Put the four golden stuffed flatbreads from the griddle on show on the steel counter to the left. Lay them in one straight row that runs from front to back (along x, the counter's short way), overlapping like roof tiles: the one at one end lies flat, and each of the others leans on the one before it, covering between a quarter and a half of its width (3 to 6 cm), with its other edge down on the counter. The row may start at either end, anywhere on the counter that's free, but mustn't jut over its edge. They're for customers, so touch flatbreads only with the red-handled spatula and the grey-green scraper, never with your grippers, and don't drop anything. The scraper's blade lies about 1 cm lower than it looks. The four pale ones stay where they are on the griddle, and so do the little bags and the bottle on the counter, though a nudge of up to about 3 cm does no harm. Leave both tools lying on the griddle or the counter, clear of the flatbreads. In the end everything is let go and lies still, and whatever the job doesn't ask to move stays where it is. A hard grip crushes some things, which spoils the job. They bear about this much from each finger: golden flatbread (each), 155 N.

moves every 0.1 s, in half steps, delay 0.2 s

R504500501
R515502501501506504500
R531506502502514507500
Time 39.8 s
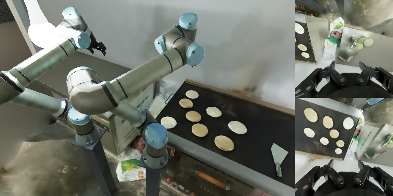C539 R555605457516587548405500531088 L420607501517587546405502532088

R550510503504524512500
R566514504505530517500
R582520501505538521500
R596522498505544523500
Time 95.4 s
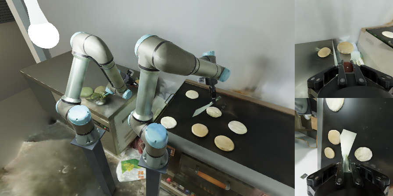C539 R613669449521590462525533591020 L478701547552569551570500429027

L480514521499490502490
L478516522500490500490
L478516522500490500490
L479516522500490500490
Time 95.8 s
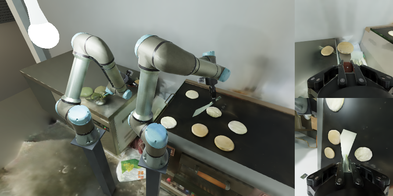C539 R613669449521590462525533591020 L475704550548569553574500433027

L479516522500490500490
L478516522498490499490
L481512519500492500490
L481514519499492502490
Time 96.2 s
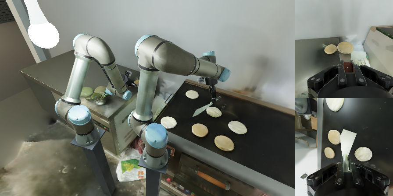C539 R613669449521590462525533591020 L471707554545569556578500437027

L481516519499490502490
L479516522500490500490
L479516522500490500490
L478516522500490500490
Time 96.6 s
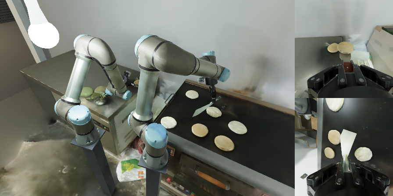C539 R613669449521590462525533591020 L467709557542570558581500442027

L478514522498490499490
L478516522498490499490
L483514519500492500490
L481516517499490502490
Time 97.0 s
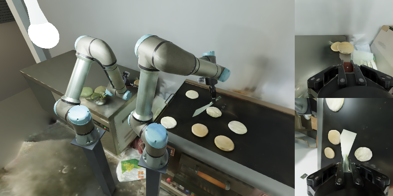C539 R613669449521590462525533591020 L463712562538570560585500447027

L481514519499490502490
L478516522499490502490
L478516522500490500490
L478516522500490500490
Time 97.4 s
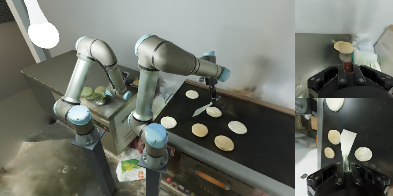C539 R613669449521590462525533591020 L460715565534570562588500452027

L478516522498490499490
L478516522498490499490
L481514519500492500490
L490512516492494506490
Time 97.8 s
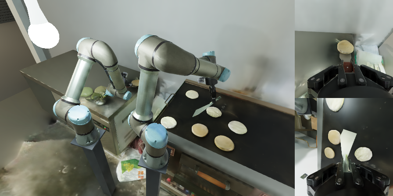C539 R613669449521590462525533591020 L456717568531571564590500457027

L500510513482498509490
L505486517468498514490
L508460520463500515490
L502442505461500516490
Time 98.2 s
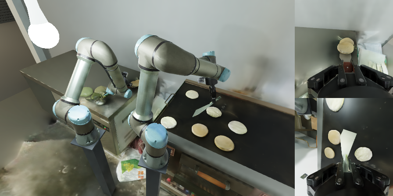C539 R613669449521590462525533591020 L455720571526577559591500460027

L492446487462500517490
L488466479468500514490
L493482485473500512490
L493490483478500509490
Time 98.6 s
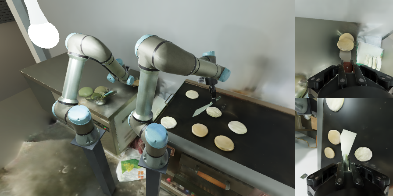C539 R613669449521590462525533591020 L455711570516592535591500459027

L491484478480500510490
L488484479485500507490
L488490479492500504490
L487494476
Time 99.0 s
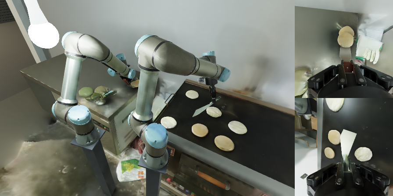C539 R613669449521590462525533591020 L453710567511597524591500459027

L487498470
L487496470
L489498471
L488496473
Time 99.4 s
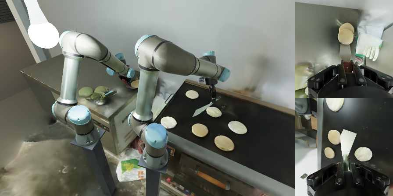C539 R613669449521590462525533591020 L451709562510597521591500459027

L479466450
L468432427
L476440443
L491474478
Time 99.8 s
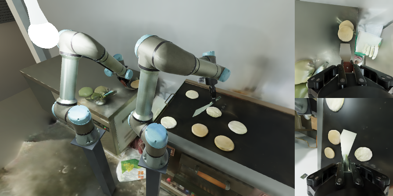C539 R613669449521590462525533591020 L448706555510597522591500459027

hold
hold
R510500478498502499490
R532502422498512499490
R555502350498522499490
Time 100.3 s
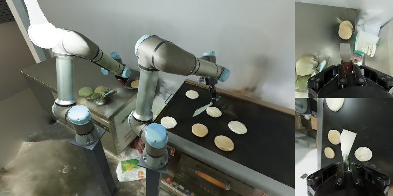C539 R614669449521590462525533591020 L446700550510597522591500459027

R561500295500532500490
R547502281500532500490
R526502306500530500490
R508502367501520498490
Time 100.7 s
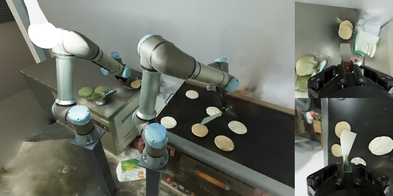C539 R622669421515590458538534586020 L446700550510597522591500459027

R502500439501510498490
R499498485
hold
hold
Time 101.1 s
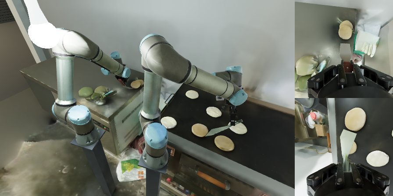C539 R625670399511590457548533581020 L446700550510597522591500459027

hold
L509462493501506498490
L518422485501512496490
L541390468503528492490
L553390457501538490490
L563392448501544490490
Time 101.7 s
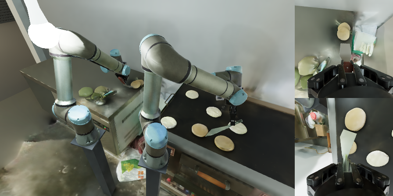C539 R625670399511590457548533581020 L449689547513597521588498453027

L562392450501544490490
L563392448503544491490
L562390450502546488490
L539430467503528492490
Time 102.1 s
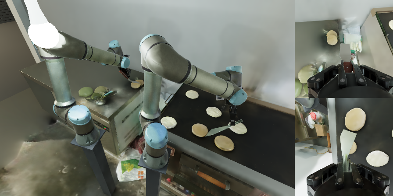C539 R625670399511590457548533581020 L459672539523596517574494433027

L515470486501512496490
hold
hold
hold
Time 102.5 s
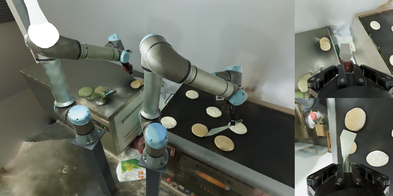C539 R625670399511590457548533581020 L465661534530595514562492422027

L514502496500506500490
L555512481499522497490
L616526460500546494490
L671540430501568490490
L705550400503584486490
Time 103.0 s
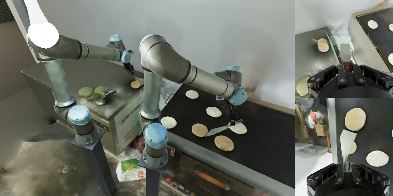C539 R625670399511590457548533581020 L471663531531594511555492417027

L725558367502596484490
L727560336503602480490
L714562312502602477490
L689560299502598475490
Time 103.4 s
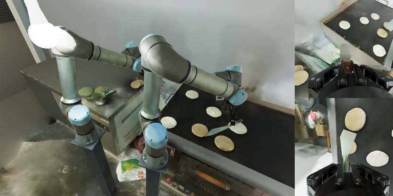C539 R625670399511590457548533581020 L508672512541591492503490401027

L659556301500590475490
L625548319500576477490
L589536355500558483490
L551522408500536489490
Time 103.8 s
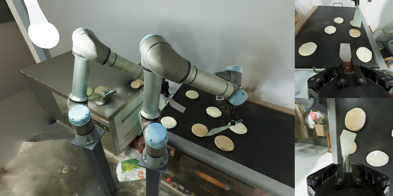C539 R625670399511590457548533581020 L542683476542584467444495417027

L523510459500516494490
L505504491
hold
hold
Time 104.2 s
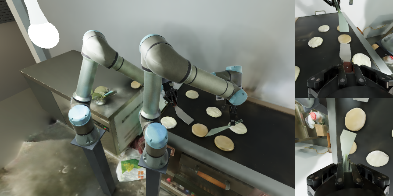C539 R625670399511590457548533581020 L551686460540581458427500431027

hold
R499512502 L502512501
R497524503 L506524502
R497534503 L506532502
R497534501 L504532501
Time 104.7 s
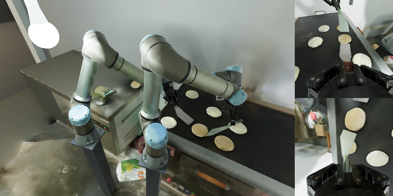C539 R625670400511590457548533581020 L551688460540581458427500431027

R498532499 L502528501
R498530499497498501490 L500526500498500499490
R491520507 L500516500
R487510514 L499508502
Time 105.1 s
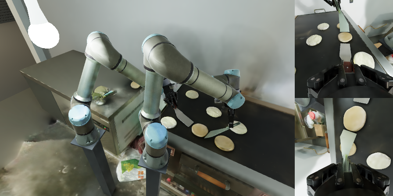C539 R624676400511590457548533581020 L552693461540581458427500431027

R481504519
R481502519
R478502520
R480500521
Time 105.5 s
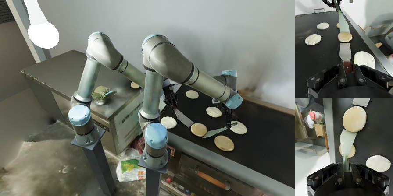C539 R622678402511589456547534581020 L552695460540581457427500431027

R480500521
R481500519
R481502519
R479502518
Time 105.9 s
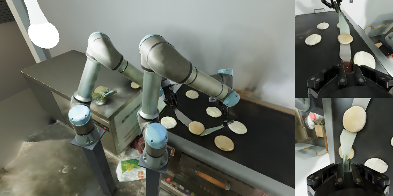C539 R618678406511589456547534581020 L552695461540581457427500431027

R478502520
R480500521
R481502519
R481502519
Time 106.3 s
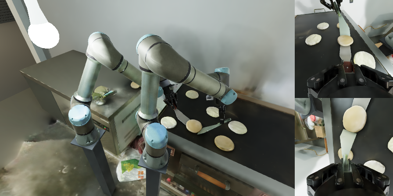C539 R615678410511589456547534581020 L552695461540581457427500431027

R481500519
R480502521
R481502519
R481502519
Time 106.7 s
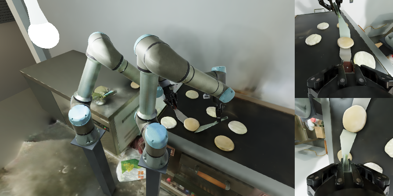C539 R611678413511589456547534581020 L552695461540581457427500431027

R479500518
R478500520
R487496512 L500492500497500497490
R494492504 L501484498492500493490
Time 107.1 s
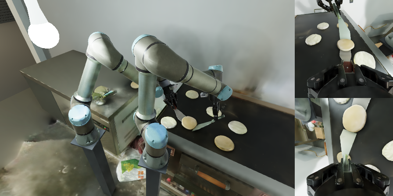C539 R608678417511589456547534581020 L552695461540581457427500431027

R501482498 L498470499489498488490
R503478497 L495464502488496487490
R506470496 L491452507488490487490
R506468494 L492444510488486487490
